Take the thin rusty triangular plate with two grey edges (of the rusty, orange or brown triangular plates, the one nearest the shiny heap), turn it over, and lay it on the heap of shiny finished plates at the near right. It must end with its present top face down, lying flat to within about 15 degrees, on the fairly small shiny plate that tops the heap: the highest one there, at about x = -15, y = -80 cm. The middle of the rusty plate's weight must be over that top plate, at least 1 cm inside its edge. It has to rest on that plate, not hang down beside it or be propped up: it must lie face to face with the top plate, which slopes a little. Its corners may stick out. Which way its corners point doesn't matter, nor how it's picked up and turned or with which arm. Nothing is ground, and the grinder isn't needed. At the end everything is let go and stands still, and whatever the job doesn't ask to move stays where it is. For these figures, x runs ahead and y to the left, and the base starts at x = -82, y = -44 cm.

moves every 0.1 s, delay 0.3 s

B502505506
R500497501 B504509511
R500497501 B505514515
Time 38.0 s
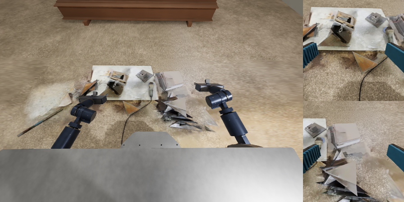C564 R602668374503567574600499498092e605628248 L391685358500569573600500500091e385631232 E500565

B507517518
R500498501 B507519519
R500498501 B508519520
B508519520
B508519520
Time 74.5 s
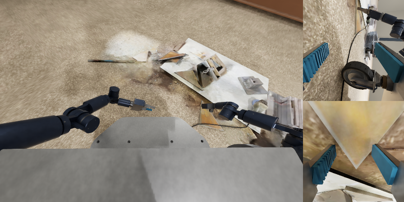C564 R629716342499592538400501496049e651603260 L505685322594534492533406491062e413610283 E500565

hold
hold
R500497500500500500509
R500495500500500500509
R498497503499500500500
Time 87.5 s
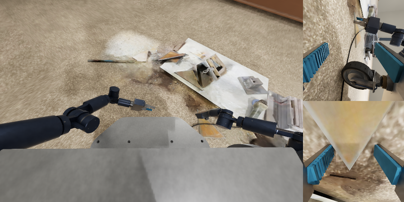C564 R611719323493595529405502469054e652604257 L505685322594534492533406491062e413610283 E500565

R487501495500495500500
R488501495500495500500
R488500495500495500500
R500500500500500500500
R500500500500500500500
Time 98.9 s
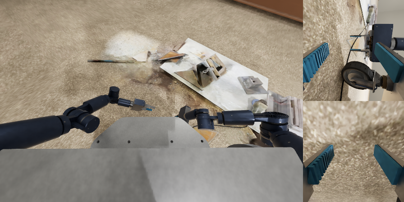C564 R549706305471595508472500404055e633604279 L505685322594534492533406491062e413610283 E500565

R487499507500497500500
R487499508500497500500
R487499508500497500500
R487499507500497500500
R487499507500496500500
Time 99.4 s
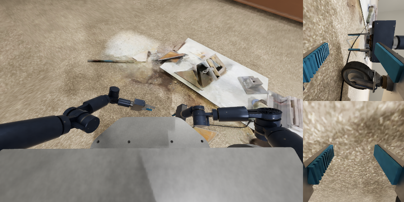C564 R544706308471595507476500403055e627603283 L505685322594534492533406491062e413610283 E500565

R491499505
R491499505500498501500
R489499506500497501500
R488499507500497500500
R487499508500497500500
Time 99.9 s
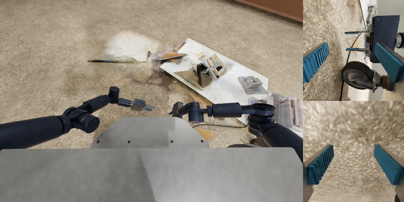C564 R538705311470595505482499402055e621601287 L505685322594534492533406491062e413610283 E500565

R487499507500497500500
R488499507500497500500
R488499507500497500500
R491499505
R492499504500498500500
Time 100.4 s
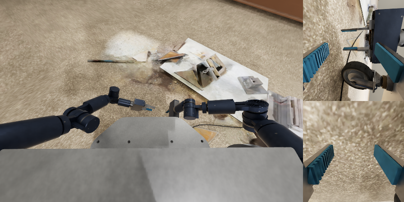C564 R532705315470595503487499401055e614600291 L505685322594534492533406491062e413610283 E500565

R492499504500497500500
R492499504e492504498
R492499504500498500500e493505497
R493500503
R494500503500499500500
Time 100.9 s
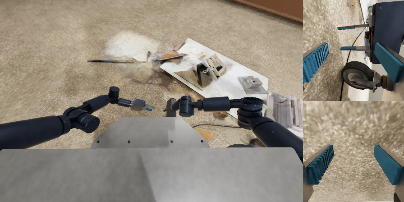C564 R527704318469595502491500400055e609599292 L505685322594534492533406491062e413610283 E500565

R495500503
R495500503500498501500
R495500502
R496499502
R497499502
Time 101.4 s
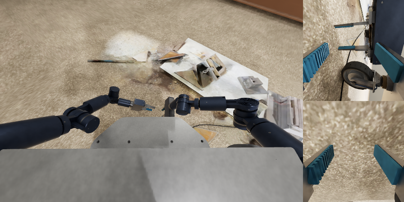C564 R525704319470595501494499400055e605600292 L505685322594534492533406491062e413610283 E500565

R497500502500499500500
R497500502e495505497
R497500502e496505496
R498501500
R498500500500499500500
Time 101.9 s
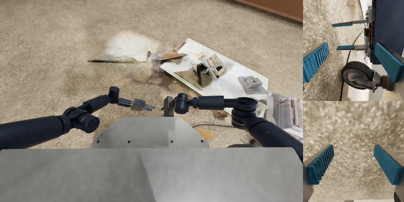C564 R522703321469595501495499400055e603600292 L505685322594534492533406491062e413610283 E500565

R498500501
R498500502
R498500502500499500500
R497500501
R497500500
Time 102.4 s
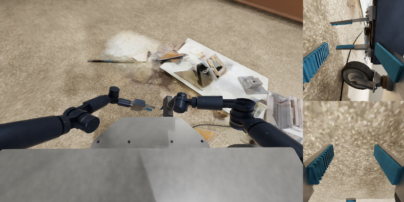C564 R522704321469595501496499400055e602600292 L505685322594534492533406491062e413610283 E500565

R498500501
R498500502500499500500
R498500501
Re498505496
Re499505496
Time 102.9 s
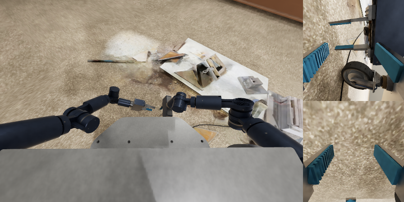C564 R520704321469595500497499400055e600600292 L505685322594534492533406491062e413610283 E500565

hold
hold
hold
B500500494
B500500489
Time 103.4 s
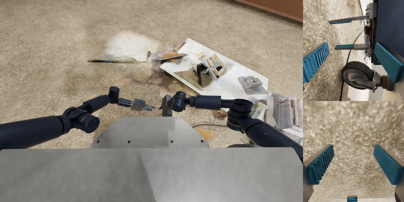C564 R520703321469595500498499400055e600601291 L505685322594534492533406491062e414610284 E500565

B500500483
B500500481
B500500479
B500500478
B500500478
B500500478
B500500478
B500500478
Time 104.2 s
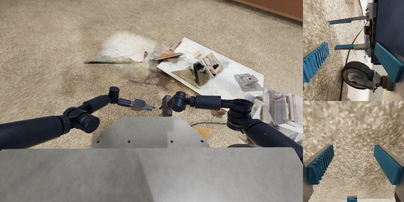C564 R520704321469595500496499400055e599602290 L505686322594534491533406491062e413610285 E500565

B500500478
B501500478
B501500478
B501500477
B501500478
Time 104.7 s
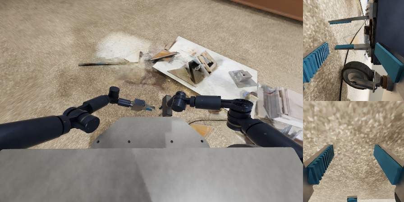C564 R517699319469595500496499400055e597597288 L502681320594534491533406491062e410606283 E500565

B501500477
B501500478
B501500478
B501500478
B501500478
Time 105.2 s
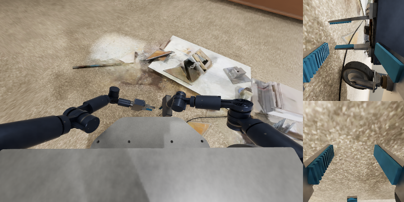C564 R520705319469595501495499400055e600603288 L506687320594534490533406490062e413611284 E500565

B501500477
B501500478
B501500478
B501500478
B501500478
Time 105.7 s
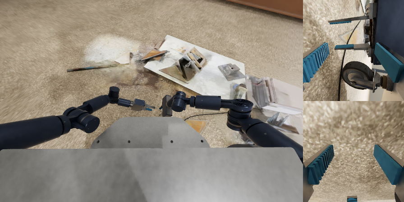C564 R520705319469595501495499400055e600603288 L506687320594534490533406490062e413611284 E500565

B501500478
B501500477
B501500477
B501500477
B501500478
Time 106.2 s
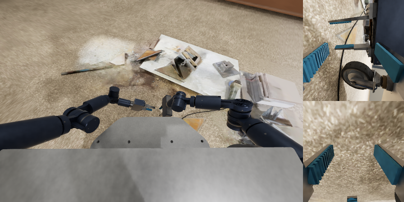C564 R521705321469595501496499400055e601603290 L507687322594534491533406490062e414611285 E500565

B501500478
B501500478
B501500478
B501500478
B501500478
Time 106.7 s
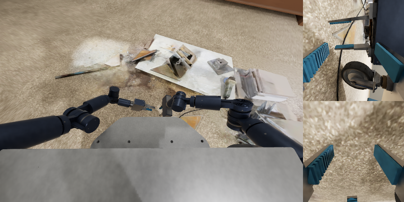C564 R521704320469595500496499400055e601602288 L507686320594534491533406491062e414611283 E500565

B502500478
B502500478
B502500478
B501501478
B501501478
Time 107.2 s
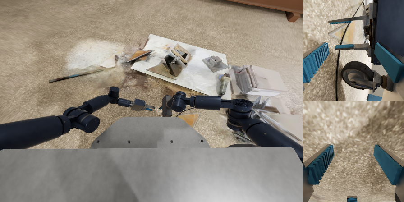C564 R521704320469595500496499400055e601602288 L507686320594534491533406491062e414611283 E500565

B501501477
B501501477
B501501478
B501501478
B501500478
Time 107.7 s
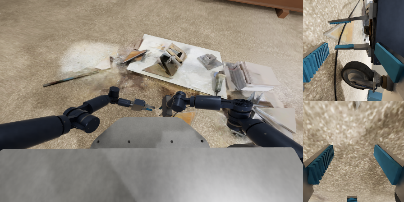C565 R517705318469595501495499400055e596603286 L503687319594534490533406490062e410611283 E500565

B501500478
B501500478
B501500478
B501500478
B501500478
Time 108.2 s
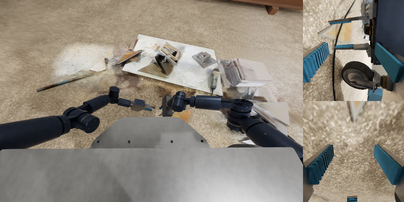C564 R521704318469595500497499400055e600602287 L506686319594534492533406491062e414610280 E500565

B501500477
B501500477
B501501477
B501501478
B501501478
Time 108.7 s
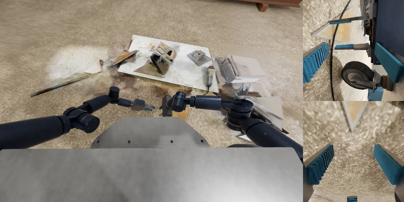C564 R521704318469595500497499400055e600602287 L506686319594534492533406491062e414610281 E500565

B502500478
B502500478
B502500478
B501501483
B501501489
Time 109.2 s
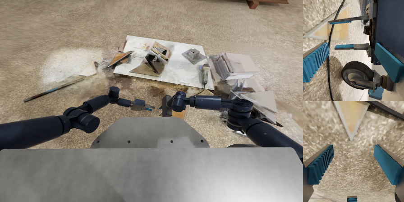C564 R521703321469595501496499400055e600601290 L506685322594534491533406490062e414610285 E500565

B501501494
hold
hold
hold
hold
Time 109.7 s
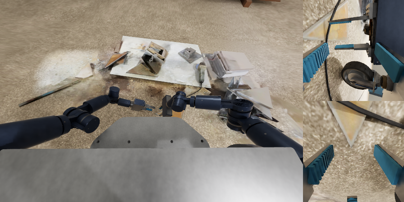C564 R521704320469595500497499400055e600602290 L506686321594534492533406491062e414611283 E500565

R500505501
R501509501
R500510501
R500509501
R500508500
R500508500
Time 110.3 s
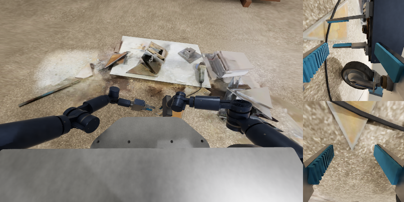C564 R522707321469595500497500400055e599603289 L506686321594534492533406491062e414611283 E500565

R500504500
R500504500
R500505501
R500505500
R500505500
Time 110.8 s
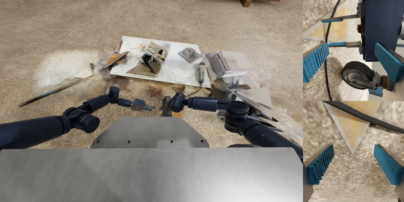C564 R522710321469595500497500400055e597604288 L506686321594534492533406491062e414611283 E500565

R500505500500499499500
R499504500
R499503500
R500503500
R500503500
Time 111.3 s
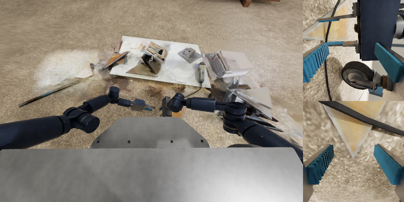C564 R522713322470595500498500400055e595605287 L506686321594534492533406491062e414611283 E500565

R500503500
R500503500
R500503501
R500502501
R499502500
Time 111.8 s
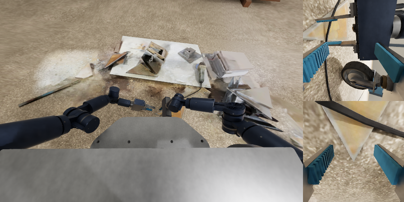C564 R522714322470595500498500400055e594605287 L506686321594534492533406491062e414611283 E500565

R500503500
R500503500
R500503500
R500502500
R500502500
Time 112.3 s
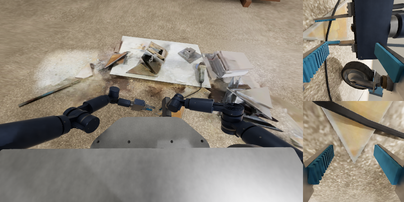C564 R522716322470595500498500400055e593606286 L506686321594534492533406491062e414611283 E500565

hold
hold
hold
hold
R499502499
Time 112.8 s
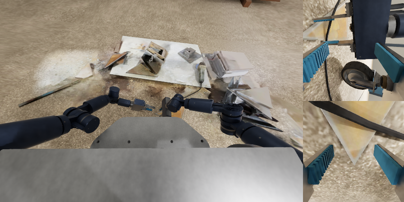C564 R522716322470595500498499400055e592606286 L506686321594534492533406491062e414611283 E500565

R498504499
R497504500
R498502500
R499502499
R499502500501500501500
R498503500
R499503500
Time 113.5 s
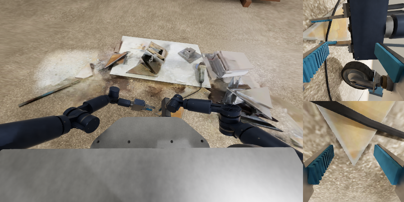C564 R521718322470595500498499400055e590607285 L506686321594534492533406491062e414611283 E500565

R499502499
R499502499
R500503500
hold
hold
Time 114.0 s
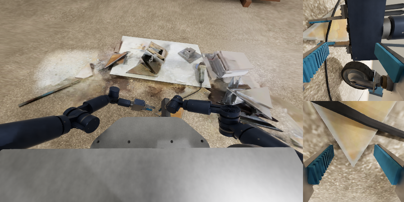C564 R521719321469595501498500400055e590607284 L506686321594534492533406491062e414611283 E500565

R500502500
R500502500
R500502500
hold
R500501500
